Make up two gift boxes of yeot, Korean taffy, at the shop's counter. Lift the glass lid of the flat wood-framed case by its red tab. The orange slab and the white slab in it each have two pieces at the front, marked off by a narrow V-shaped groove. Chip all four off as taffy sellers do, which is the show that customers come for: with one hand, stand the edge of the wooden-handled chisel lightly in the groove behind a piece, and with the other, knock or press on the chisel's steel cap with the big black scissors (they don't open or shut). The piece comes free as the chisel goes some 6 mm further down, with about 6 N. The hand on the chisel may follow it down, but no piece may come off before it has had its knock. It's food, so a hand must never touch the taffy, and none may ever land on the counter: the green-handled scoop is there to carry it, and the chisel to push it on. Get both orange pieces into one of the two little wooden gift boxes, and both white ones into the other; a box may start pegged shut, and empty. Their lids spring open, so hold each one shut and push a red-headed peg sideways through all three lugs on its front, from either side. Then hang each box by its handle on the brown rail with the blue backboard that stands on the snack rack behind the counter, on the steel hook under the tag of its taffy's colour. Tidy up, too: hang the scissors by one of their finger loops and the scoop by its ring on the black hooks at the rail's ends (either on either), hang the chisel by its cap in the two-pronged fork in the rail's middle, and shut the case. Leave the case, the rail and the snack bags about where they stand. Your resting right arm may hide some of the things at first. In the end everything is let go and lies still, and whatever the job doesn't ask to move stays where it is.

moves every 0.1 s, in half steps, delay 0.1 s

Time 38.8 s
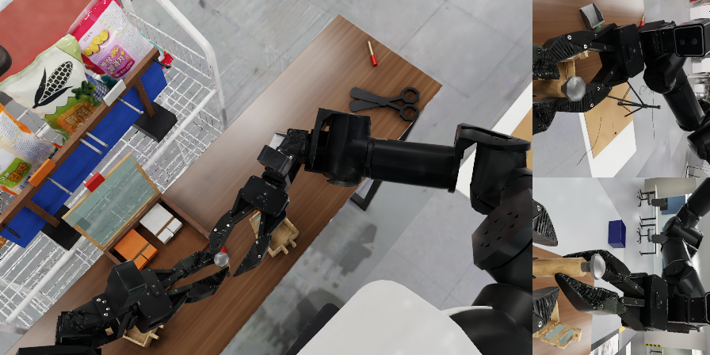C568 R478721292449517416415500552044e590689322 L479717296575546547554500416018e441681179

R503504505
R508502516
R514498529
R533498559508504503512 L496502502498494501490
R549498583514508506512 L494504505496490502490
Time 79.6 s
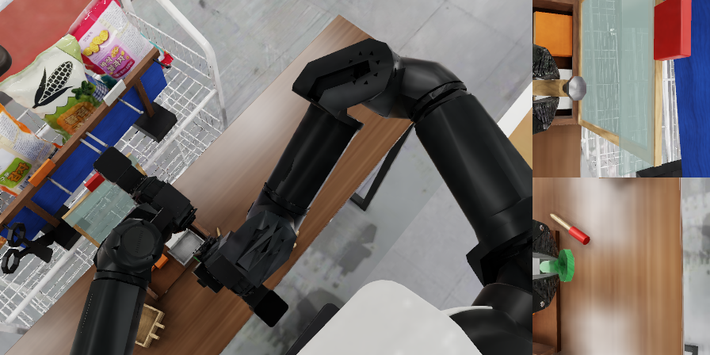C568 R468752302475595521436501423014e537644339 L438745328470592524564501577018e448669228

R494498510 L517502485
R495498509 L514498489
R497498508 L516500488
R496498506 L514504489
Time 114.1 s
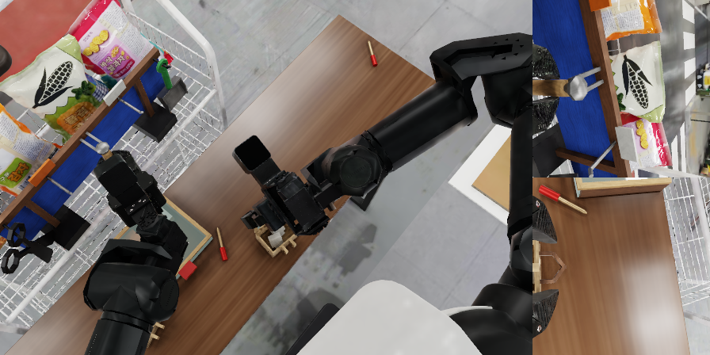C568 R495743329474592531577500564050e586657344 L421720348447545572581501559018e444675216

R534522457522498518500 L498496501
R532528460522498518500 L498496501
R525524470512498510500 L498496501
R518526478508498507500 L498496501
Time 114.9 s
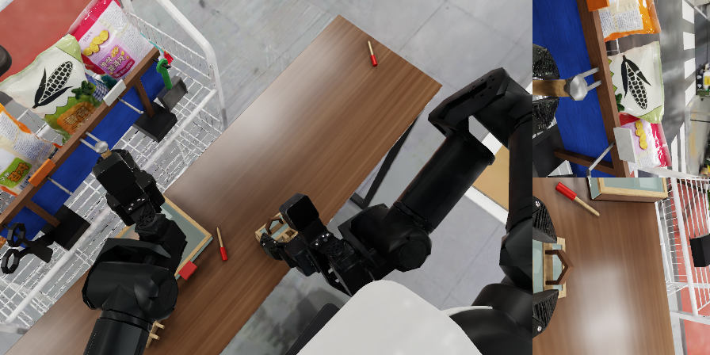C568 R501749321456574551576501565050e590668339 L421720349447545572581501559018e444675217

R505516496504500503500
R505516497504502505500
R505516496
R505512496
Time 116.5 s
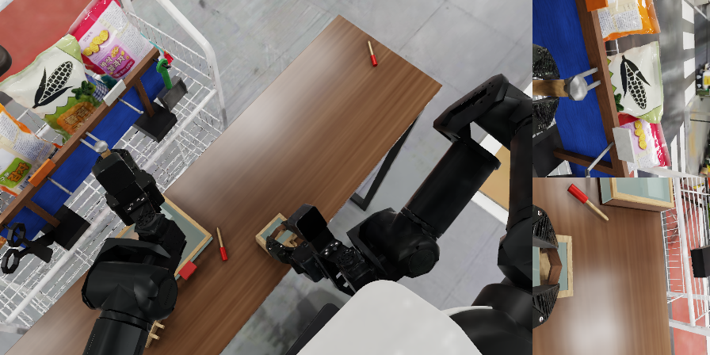C568 R502752319450571550571501570037e592669338 L421719349447545572581501559018e444675217

R503500501502476499490
R500500500500484500490 Le495490503
R503500501499490498490 Le495490503
hold
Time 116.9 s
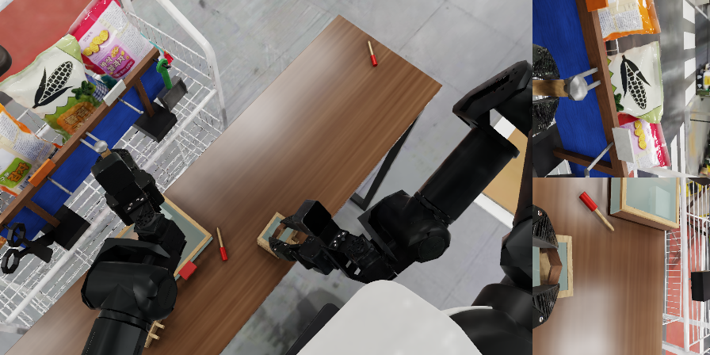C568 R502752320443571541559500581037e597663339 L421719349447545572581500559018e443674217

hold
hold
hold
L495502504
L490502507
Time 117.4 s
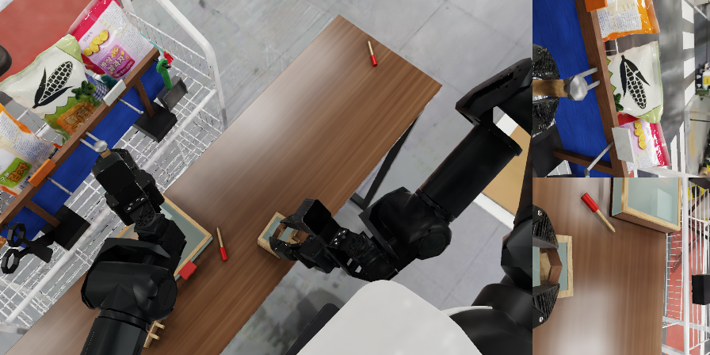C568 R502752320442571540557500582037e598662339 L421719349447545572581501559018e443674217

L492500506
L492500506
L490502507
L490502507
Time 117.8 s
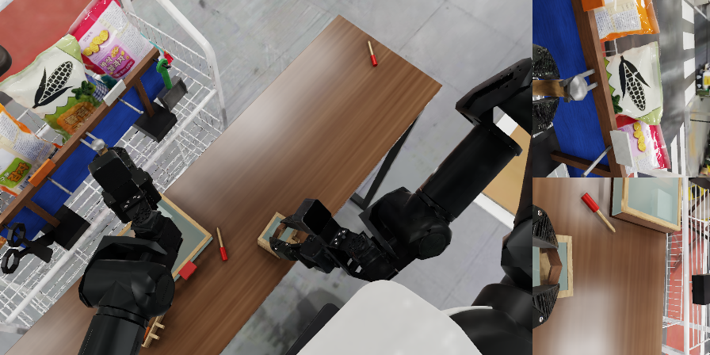C568 R502752319442571540557500582037e598662339 L419720350447545572581501559018e443673218

L493504504
L495508503
L498506501502500499530
L500504500500500500530
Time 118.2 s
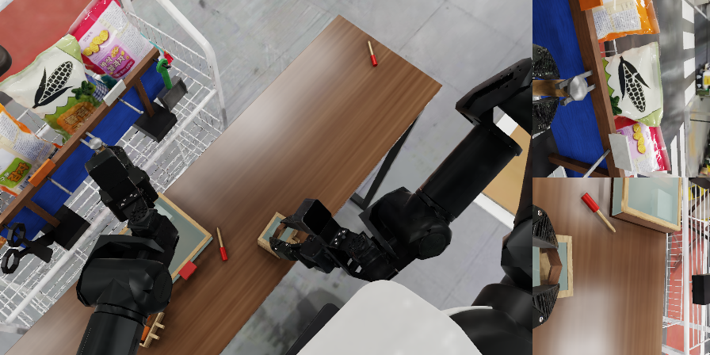C568 R502752319442571540557500582037e598662339 L418720351447545572581501559018e444673219

L502504499499502498526
L502504499499502498512
hold
hold
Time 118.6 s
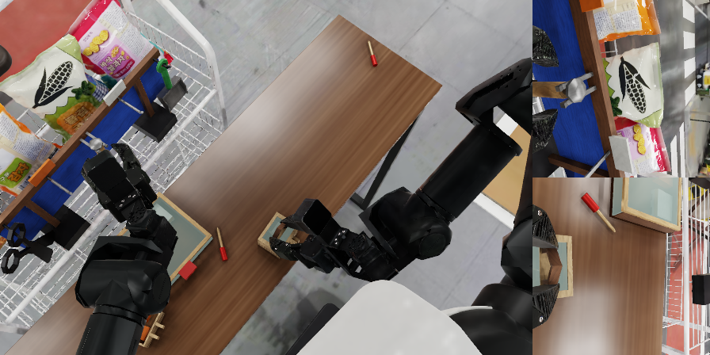C568 R502752319442571540557500582037e598662339 L417721351447545572581500559045e444673218

L503502501
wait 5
L509494491
L515488481
L533482457
L546478440
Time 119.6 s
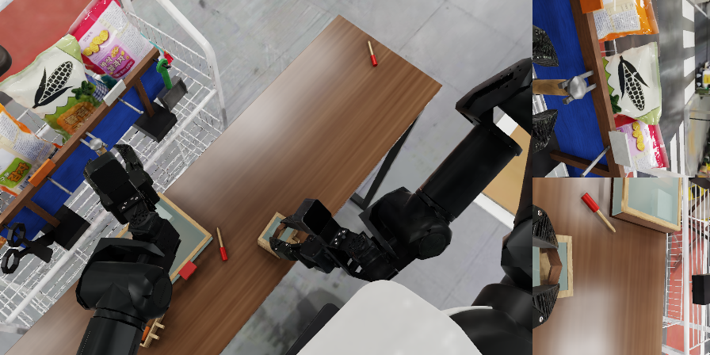C568 R502752319442571540557500582037e598662339 L420718348447545572581500559045e442673216

L567504432494508496489
L580532427489514496489
L588560421487516495491e502530437
L596572422486518494500e510536437
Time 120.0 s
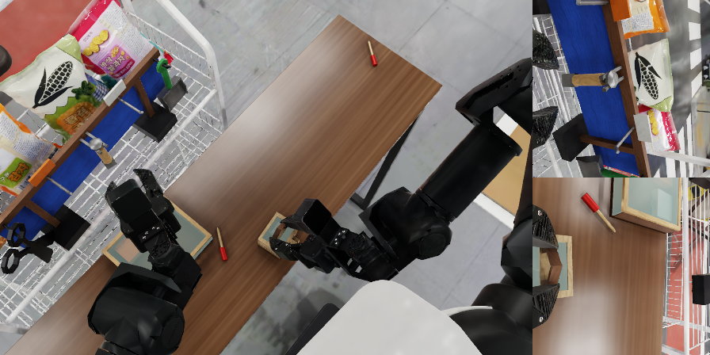C568 R502752319442571540557500582037e598662339 L433720335453548573584502554038e439675205

L596574422487518491500
L594570423488518493500
L597574421486518494500
L599576420486518494500
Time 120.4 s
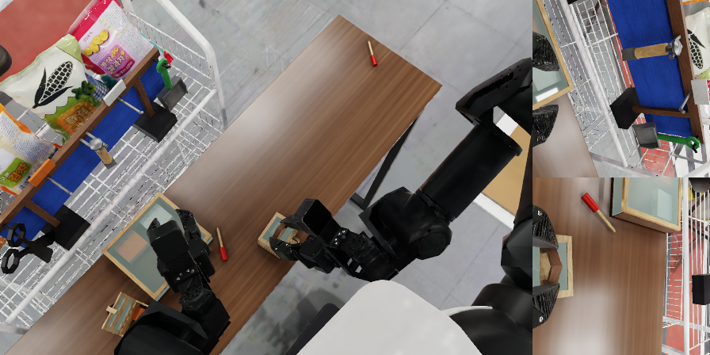C568 R502752319442571540557500582037e598662339 L452733320464557574591502542036e440680194

L594570423488518493500e520526450
L589568428488518493500e523526451
L571554441490514494500
L559544451493512495500
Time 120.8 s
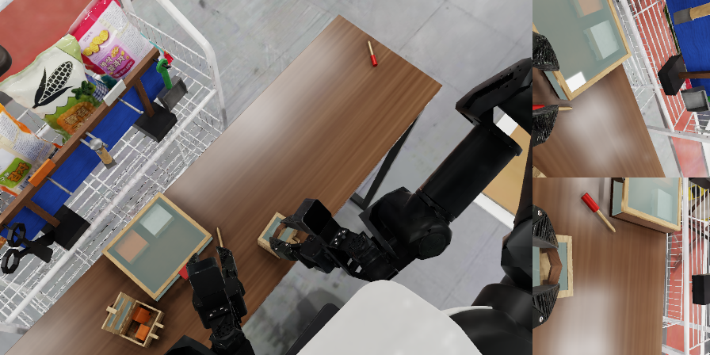C568 R502752319442571540557500582037e598662339 L469746307476564573595501531036e443684185

L540530467495508498500
L526522476497504499500
L513508489
L506504495
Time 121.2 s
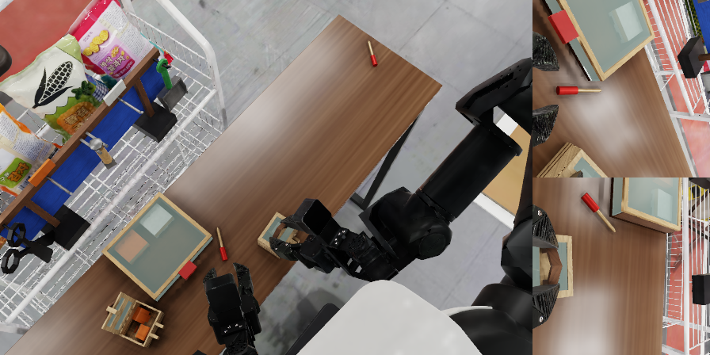C568 R502752319442571540557500582037e598662339 L476751301481566572597500526036e445685182

hold
hold
L499512507
L498524514
L495530518500502500500
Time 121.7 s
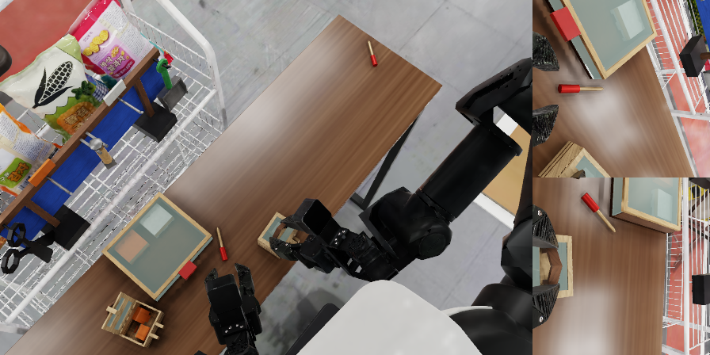C568 R502752319442571540557500582037e598662339 L476753302481566572597500526036e445686183

L497528517
L494524516
L498518514
L499516512
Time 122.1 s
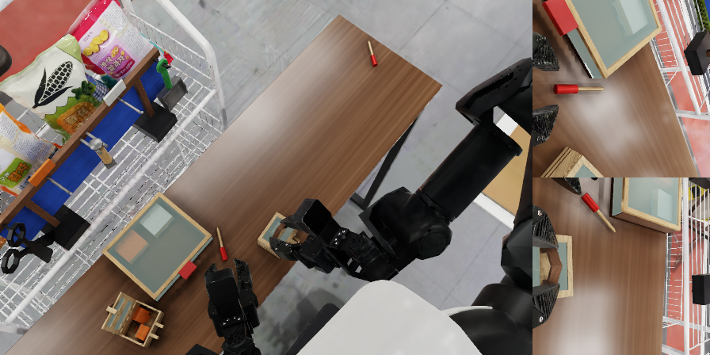C568 R502752319442571540557500582037e598662339 L475757305481566572597500525036e447687185

L499512507
L499510507
L499510507
L500510509
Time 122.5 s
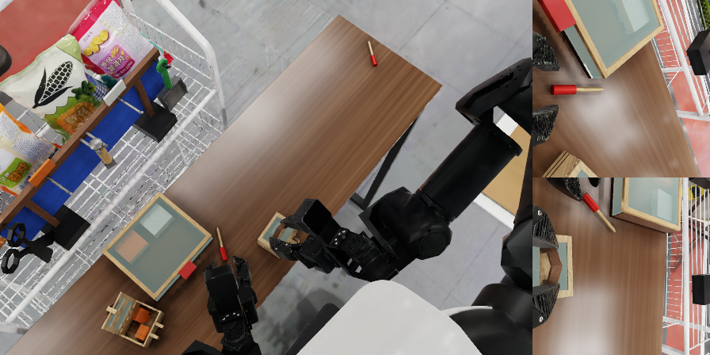C568 R502752319442571540557500582037e598662339 L475760307481566572597500525036e447688187

L500510509
L500506504500500500465
L501502502500500500465
L500502500500500500474
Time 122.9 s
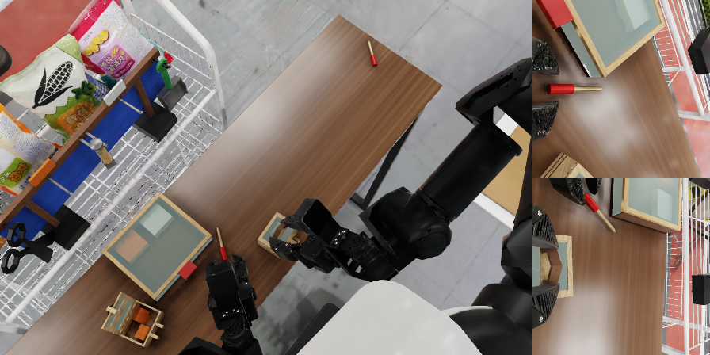C568 R502752319442571540557500582037e598662339 L475761308481566572597500525027e448689188

L500502500500500500490
L500502500500500500490
L500502500500500500490
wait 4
L502490495
L502480490
L511466481499510503490
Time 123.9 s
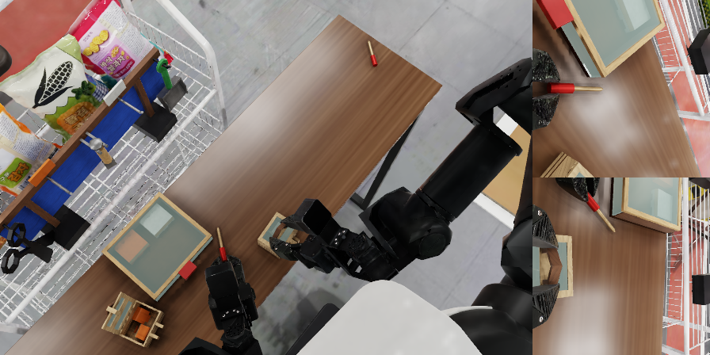C568 R502752319442571540557500582037e598662339 L475760308482567572597500525011e447688188

L515458475498520505490
L524468471498536510490
L532482469498548514490
L532490465500554518490
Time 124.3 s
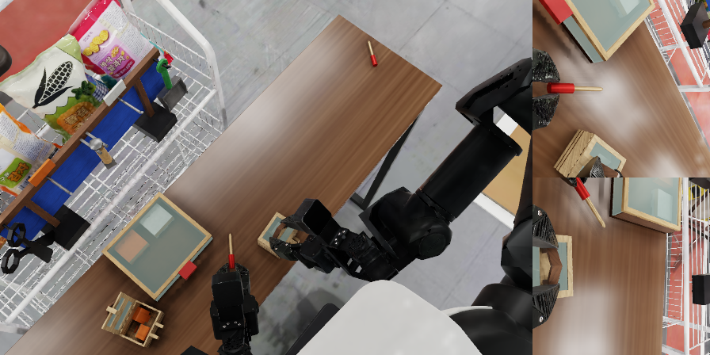C568 R502752319442571540557500582037e598662339 L481755302493567573600505505011e442683184

L533488466502554517490
L532490465504552518490e477466476
L533490466508552516490e483470475
L533496466507548514490
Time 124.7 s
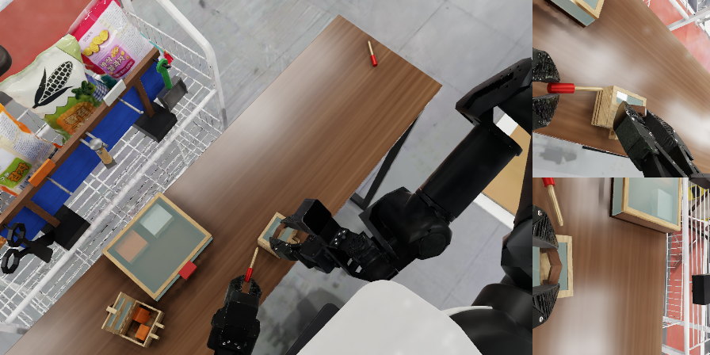C568 R502752319442571540557500582037e598662339 L489754295514566573593516467011e437675181

L531496472509546514490
L530504497507530510490
L524516517504512505490
L524510526
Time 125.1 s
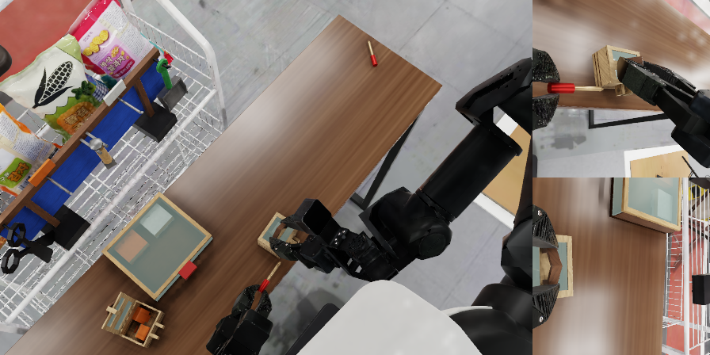C568 R502752319442571540557500582037e598662339 L495755291528565571580525445011e435672180

L519504522
L509500514
L501498506
hold
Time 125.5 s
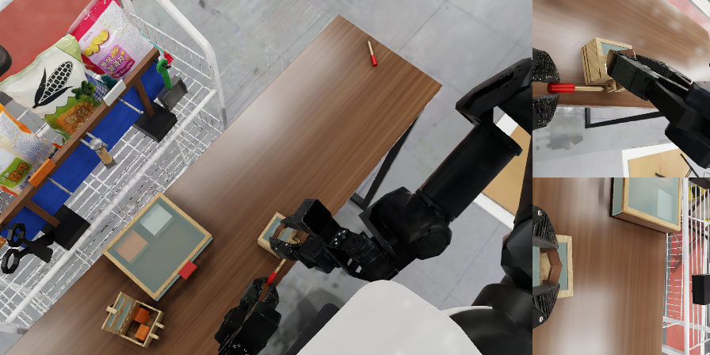C568 R502752319442571540557500582037e598662339 L498756295529564571579526444011e436674184

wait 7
L503498505
L504498509500498500490
L505500511
L507500510500496500490
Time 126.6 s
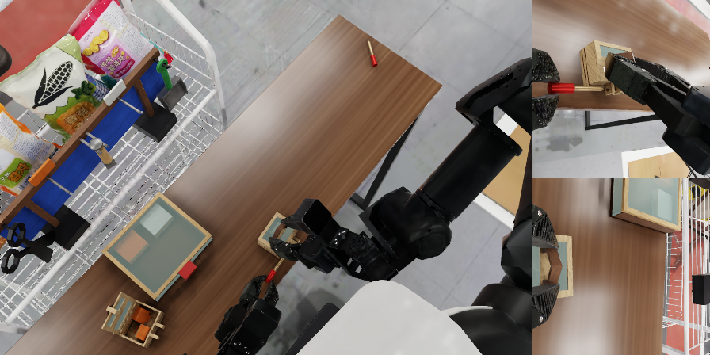C568 R502752319442571540557500582037e598662339 L498756296529564571580526445011e436674185

L503502505
L504500503
L504500505
L507500510
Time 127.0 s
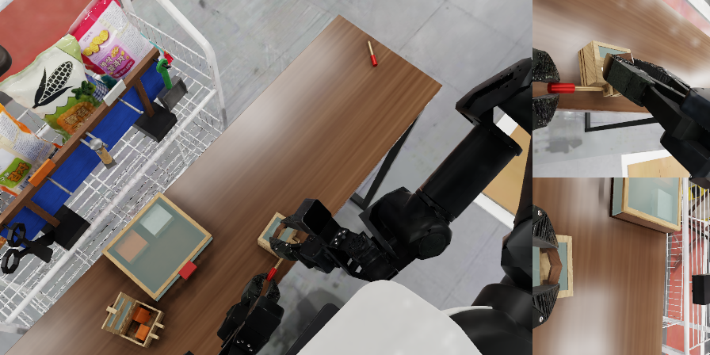C568 R502752319442571540557500582037e598662339 L499756297527564572581526447011e436675186

L508500512
L508500512
L505500506
hold
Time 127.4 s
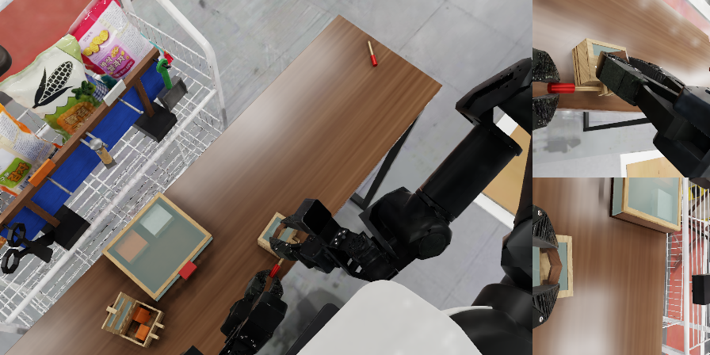C568 R502752319442571540557500582037e598662339 L500756298527564572580526446011e437676188

hold
hold
L503500505499500498490
L505500511
L510498515498500496490
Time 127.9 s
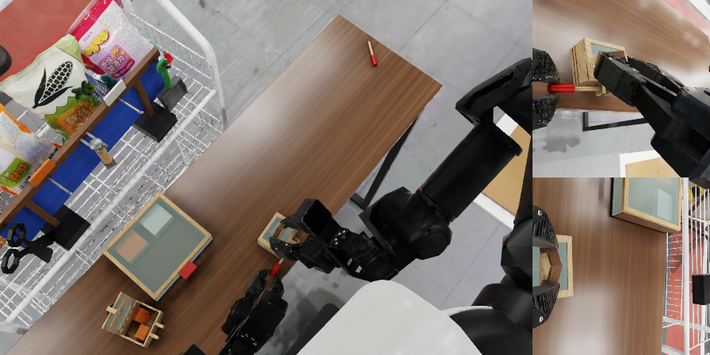C568 R502752319442571540557500582037e598662339 L501756299528564572581525447011e437676188

L511498517
R498500496 L509498514
R496500493 L511496514
R496500493 L514494515
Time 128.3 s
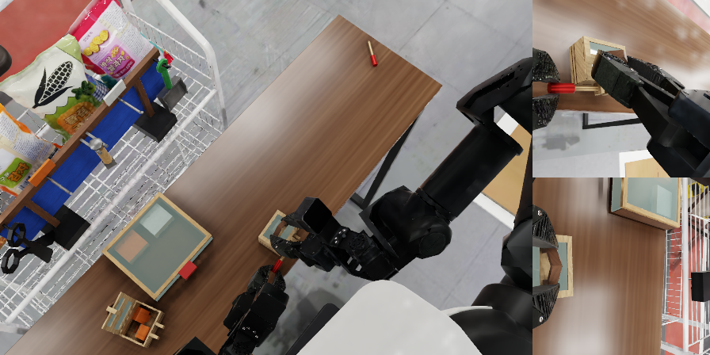C568 R503752320443571540557500582037e598661339 L502756301528565571581523446011e438677191

L509498514
L508498512
L509498514
L509496514
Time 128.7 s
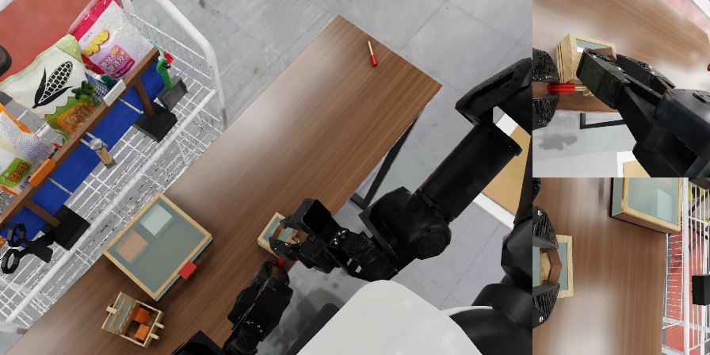C568 R502752319442571540557500582037e598662339 L504756304529564571581523446011e439678193

L507496510
L504498507
L502498504
L501498502500500500514
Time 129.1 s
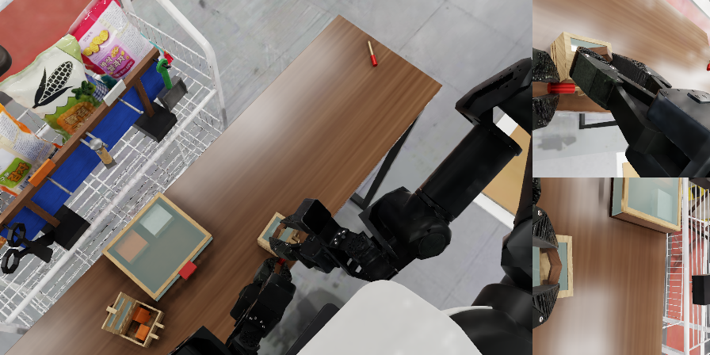C568 R502752319442571540557500582037e598662339 L505756305528564571581523446011e439679194

L501498502500500500514
L501498502500500500512
L501498502500500500506
hold
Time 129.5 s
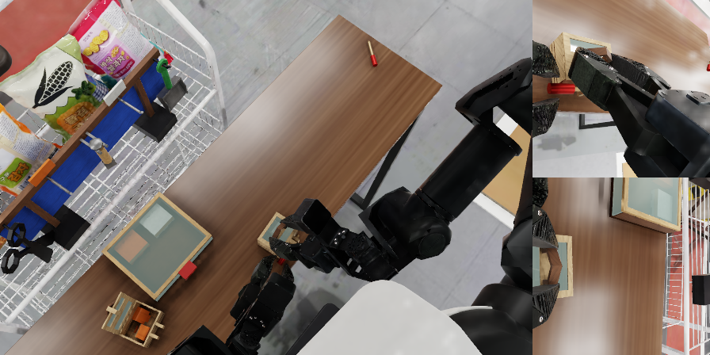C568 R502752319442571540557500582037e598662339 L505756305528565571581523446022e439679194

hold
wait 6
L496500491
L490500485
L487502482
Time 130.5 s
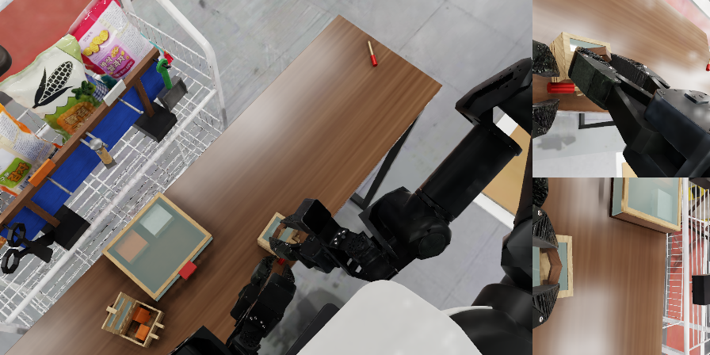C568 R502752319442571540557500582037e598662339 L504756304528564571581523447023e439678194

L489500486
L493500490
L498500496502502499483
L499500498502502499483
